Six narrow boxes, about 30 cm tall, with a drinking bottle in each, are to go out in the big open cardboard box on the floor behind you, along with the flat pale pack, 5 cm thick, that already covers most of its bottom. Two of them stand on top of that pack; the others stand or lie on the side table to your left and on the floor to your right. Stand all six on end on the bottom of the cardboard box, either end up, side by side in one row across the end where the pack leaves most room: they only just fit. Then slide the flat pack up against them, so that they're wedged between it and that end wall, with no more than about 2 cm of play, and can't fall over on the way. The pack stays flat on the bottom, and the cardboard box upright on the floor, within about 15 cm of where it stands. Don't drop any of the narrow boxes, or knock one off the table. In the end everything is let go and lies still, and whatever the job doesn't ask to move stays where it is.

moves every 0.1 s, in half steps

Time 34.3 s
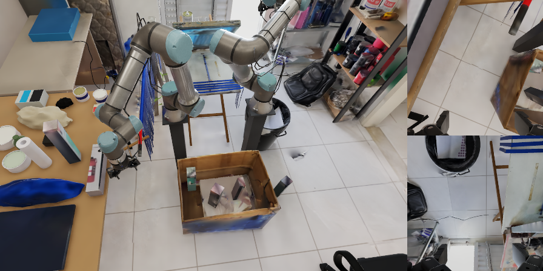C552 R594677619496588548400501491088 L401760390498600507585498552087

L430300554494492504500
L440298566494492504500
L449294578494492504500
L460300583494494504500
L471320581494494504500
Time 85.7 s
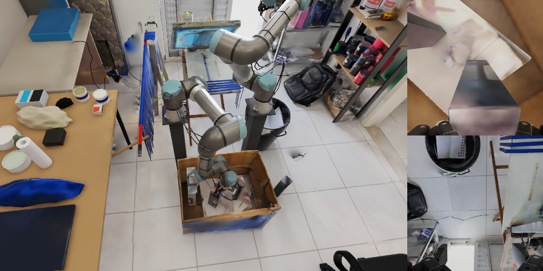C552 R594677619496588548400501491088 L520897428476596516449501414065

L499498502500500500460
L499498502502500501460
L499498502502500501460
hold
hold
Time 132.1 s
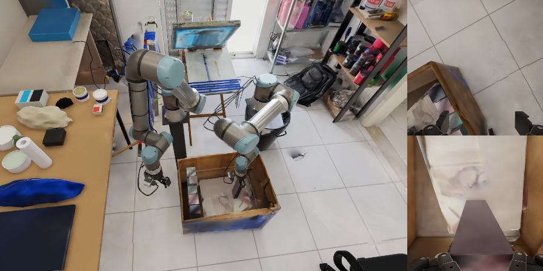C552 R565892443514599507485495599063 L434810397500600500407500536088

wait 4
R497500497500502500490
R490502492501508503490
R482506482501516503490
R468508467500526504490
R456512454500536506490
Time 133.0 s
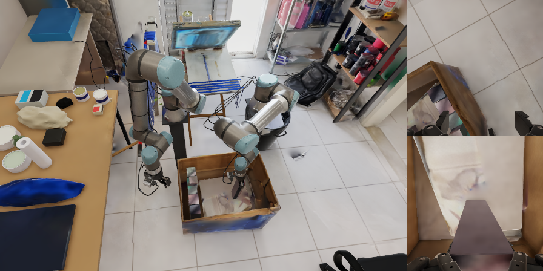C552 R563892441514599507490495599063 L434810397500600500407500536088

R442512442500548506490
R430512428499558508490
R419512417499568508490
R408510408498574510490
R400506401498582510490
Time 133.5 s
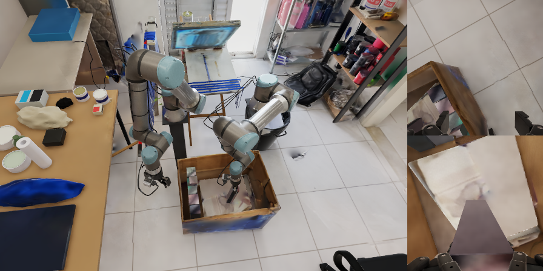C552 R553894430511599503521495598063 L434810397500600500407500536088

R392502393496586509490
R386498388495590507490
R382492387495592507490
R378486385493594506490
R378482385493594506490
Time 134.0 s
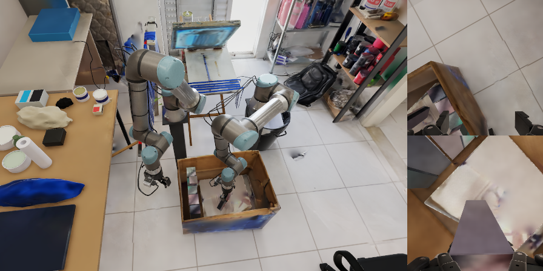C552 R536894414507600497563498578063 L434810397500600500407500536088

R379476388492592503490
R384472392492590503490
R389468396491584501490
R397466404491580501490
R404466413491572501490
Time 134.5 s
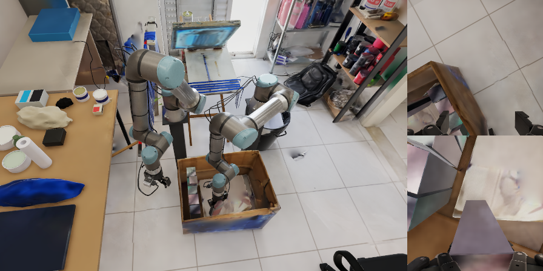C552 R519890398502600491591502542063 L434810397500600500407500536088

R415466422494564500490
R427470436494554500490
R441474448494544500490
R456480460496532500490
R471486475496520500490
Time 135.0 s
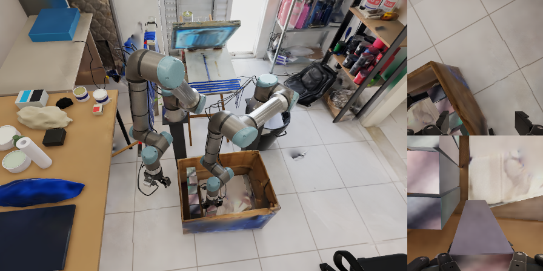C552 R509886389499599488599503516063 L434810397500600500407500536088

R483492484498512499490
R490496492
R493498495
R495498496
R497498497
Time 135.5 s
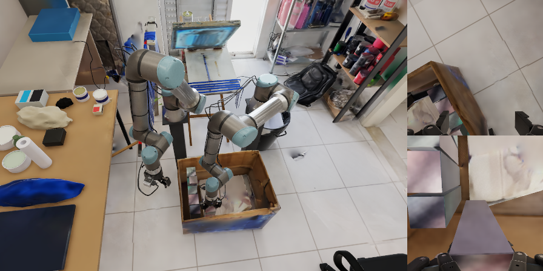C552 R508885388499599487599502512063 L434810397500600500407500536088

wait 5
R496510494
R492520488
R490530483
R493536484
R490538483
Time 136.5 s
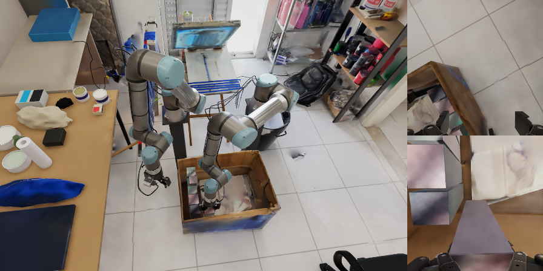C552 R506887386499599487599503512063 L434810397500600500407500536088

R488538482
R484540481
R485536483
R477530486
R471522490
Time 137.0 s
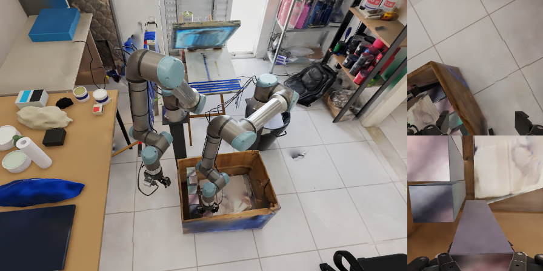C552 R503892382499599487599503512063 L434810397500600500407500536088

R464516494
R463512496
R462510497
R460510497
R458508498
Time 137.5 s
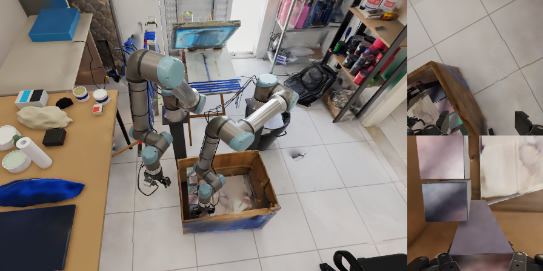C552 R497893381499599487599503512063 L434810397500600500407500536088

R461508499
R461514499
R463520500
R461524499
R468524500
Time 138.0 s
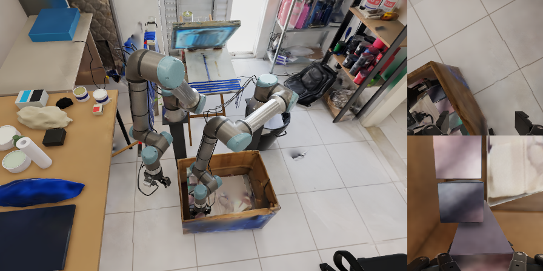C552 R490894380499599487599503512063 L434810397500600500407500536088

R471532501
R478538502
R481544503
R486544503
R490546504
